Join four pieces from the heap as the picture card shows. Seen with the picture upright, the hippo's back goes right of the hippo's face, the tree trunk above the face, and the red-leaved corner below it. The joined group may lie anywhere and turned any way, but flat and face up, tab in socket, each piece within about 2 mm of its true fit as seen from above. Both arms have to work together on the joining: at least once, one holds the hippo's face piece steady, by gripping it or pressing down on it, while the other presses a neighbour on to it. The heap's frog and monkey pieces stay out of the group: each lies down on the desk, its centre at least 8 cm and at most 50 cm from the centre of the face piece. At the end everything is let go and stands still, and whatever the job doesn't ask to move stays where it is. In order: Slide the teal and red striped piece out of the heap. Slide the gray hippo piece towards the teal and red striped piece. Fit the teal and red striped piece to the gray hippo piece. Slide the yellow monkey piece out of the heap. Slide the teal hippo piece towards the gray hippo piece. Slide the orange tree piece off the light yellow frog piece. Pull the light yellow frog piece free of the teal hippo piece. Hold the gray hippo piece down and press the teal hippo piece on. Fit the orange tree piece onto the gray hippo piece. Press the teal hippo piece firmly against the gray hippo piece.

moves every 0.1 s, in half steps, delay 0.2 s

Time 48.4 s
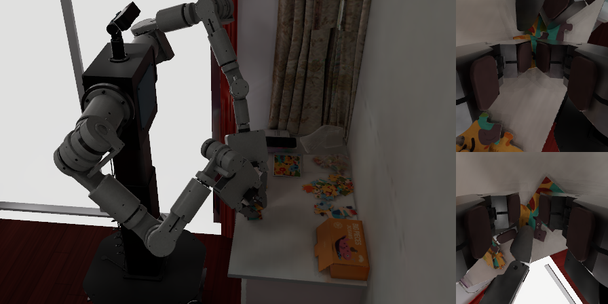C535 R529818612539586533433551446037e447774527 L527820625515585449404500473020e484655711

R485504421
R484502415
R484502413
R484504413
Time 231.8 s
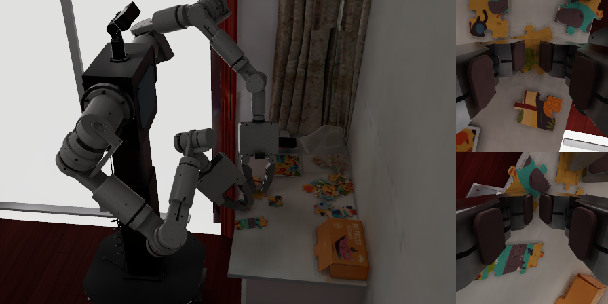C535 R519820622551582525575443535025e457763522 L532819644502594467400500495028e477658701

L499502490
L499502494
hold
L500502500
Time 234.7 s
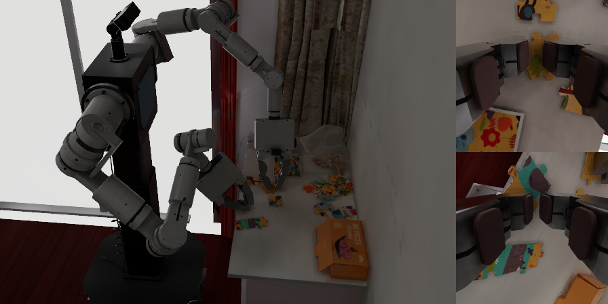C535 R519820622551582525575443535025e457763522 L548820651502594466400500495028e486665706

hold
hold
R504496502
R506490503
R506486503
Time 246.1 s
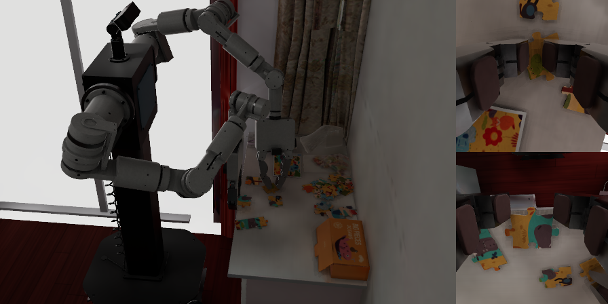C535 R508817625500600500523500597053e476744562 L549820651502594466400500495028e486665705

R508498485498538498500
R510498483498548498500
R514496480498558498500
R515496476496564497500
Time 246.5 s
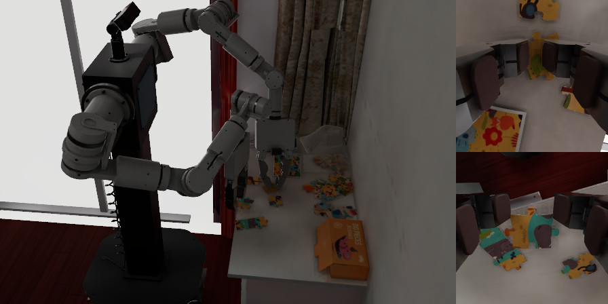C535 R509816622500600498548502587053e476744563 L549820651502594466400500495028e486665705

R515498474496568497500
R515498476496570497500
R515496474496572497500
R515496474497570494500
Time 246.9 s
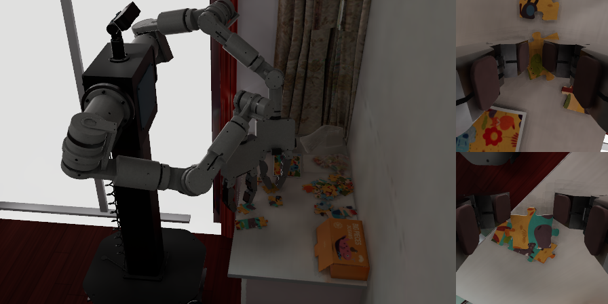C535 R513815617500600494585503553053e476744564 L549820651502594466400500495028e486665705

R515496476497570492500
R515496476495570493500e505490491
R515496476497570494500e509484489
R520496469495570493500
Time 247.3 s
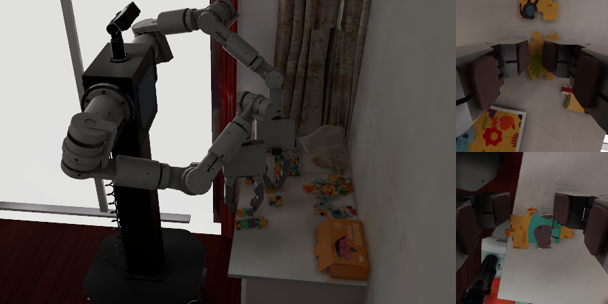C535 R516814612501600491600499502053e475745564 L549820651502594466400500495028e486665705

R517498472495570491500
R515496474497570490500 L500496502
R517496474497570490500e508486483 L500490500
R515498474497570490500e512482478 L500484502
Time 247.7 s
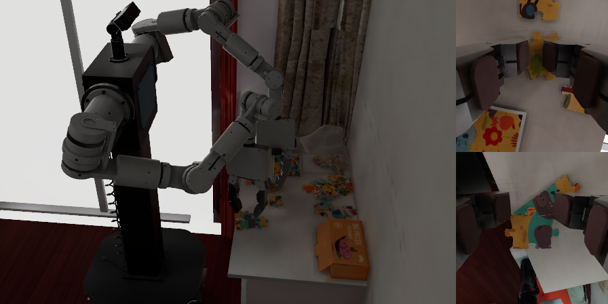C535 R520814606501599487586492450053e476743564 L549820651502594466400500495028e486665705

R518496468495570489500 L498478504
R517496472496570486500 L495474495
R517496474498570486500 L494474483496496500505
R517496474498568486500e508484483 L485470461492492499500
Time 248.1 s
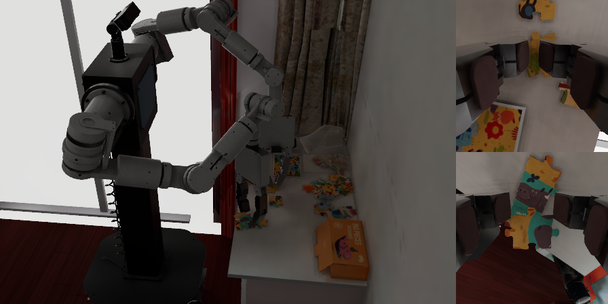C535 R523813600502599484547485413053e478741562 L548817652502594467400500495028e485663705

R515496474496568486500e512476480 L479468446490490499500
R518496466494570487500 L467470425486488498522
R517496472496570486500 L457474410481482494515
R517496474498568484500 L449486407479480494527e475458511
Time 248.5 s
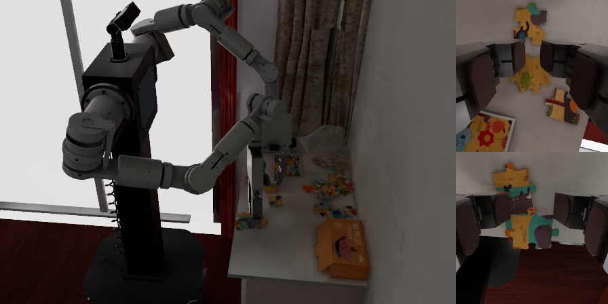C535 R526812595502598480495480402053e479739560 L545811643505592461401500489035e481658705

R517496476498568482500e506486485 L445496412479482494523e495468523
R515498474498570482500e508480483 L444498416479484496528
R518496466496568482500 L448500422479484496519
R517496472496564484500 L458502437484486498518
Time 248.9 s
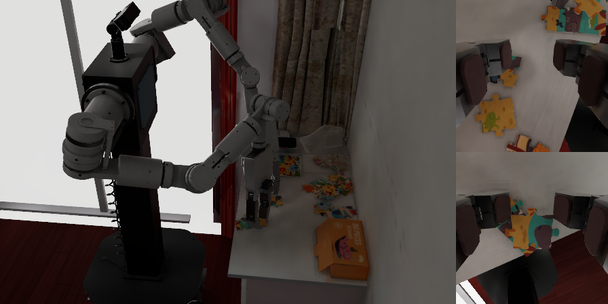C535 R529812590503597477443483419053e479738559 L535808623515585449403502475073e477651707

R515496478498562484500 L462502450486488500511
R512496482498552486500e502494498 L476500465490494499509
R510498483499542488500 L479502478494496503505
R508498485499534488500 L493502489
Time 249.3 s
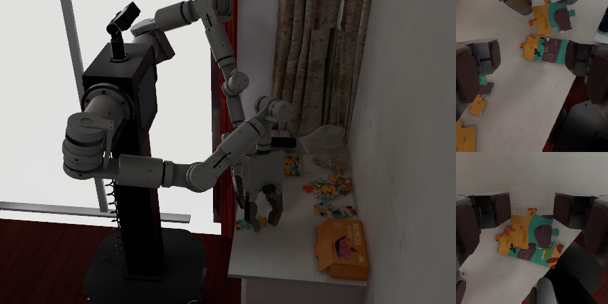C535 R533811583503596473411490456053e480736559 L528808611523578441406502466099e483652713

R507500489499530490500 L498500496e509506507
R503508492499526492500 Le507504507
R501514490499522494500 L496500498
R497516494500512498500e504494479
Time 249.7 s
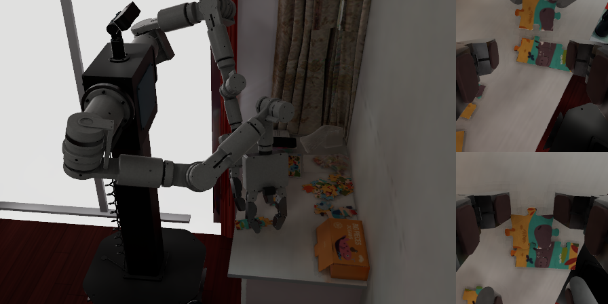C535 R535811580503596471402498480053e480736558 L526808609523577440406501465101e487654716

R496514497e505488473
R499508490
R500508496
R498508498
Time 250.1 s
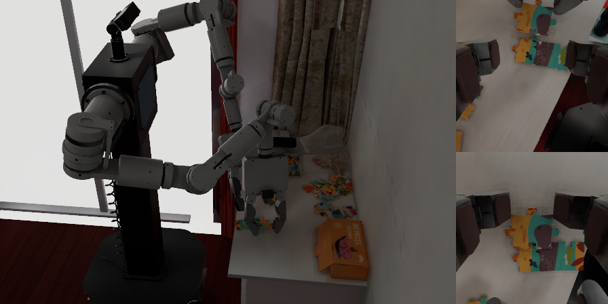C535 R534814580502596471401499487053e480736557 L526808609523577440406501465101e488654717

R498506498e502496484
R498504500e502492486
R501500494
hold
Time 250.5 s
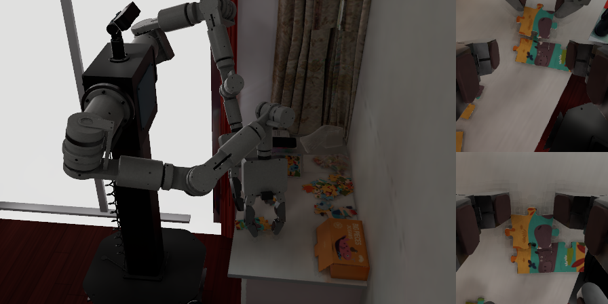C535 R534815580503596471401499487053e480736555 L526808609523577440406501465101e488654717

hold
hold
R500502500 L502502498500500500496
R500504500 L502504496
R500506500500498500500 L503506496498500500491
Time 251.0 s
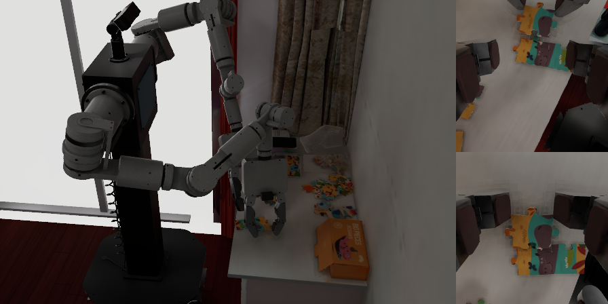C535 R534815579503596471401499488053e480735554 L526808609523577440406501465097e488655717

R502506500 L503510494500500500488
R500506500 L503514494500498502481e503512490
R500506502 L505516489500500500487
L505516489500500500495
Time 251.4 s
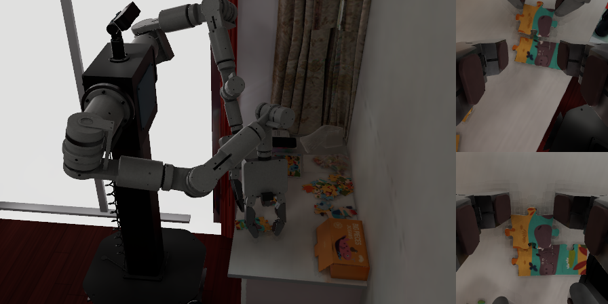C535 R534816579503596471401499487053e480736554 L526810608523577440406500465064e489657716

L503516492500500500481
L505514493500500500495
L503514492500500500484
L503518492500500500495
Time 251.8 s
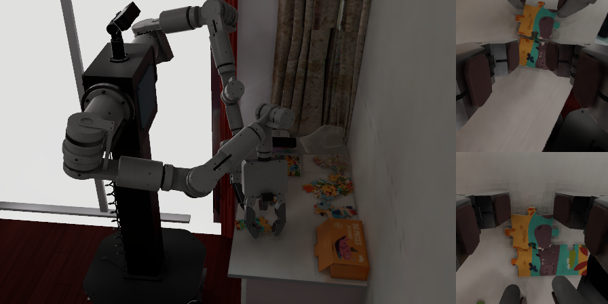C535 R534817580503596471401499487053e480736554 L528813606523577440407500464038e490659714

L503522492
L503520494
L502520496
L502514498
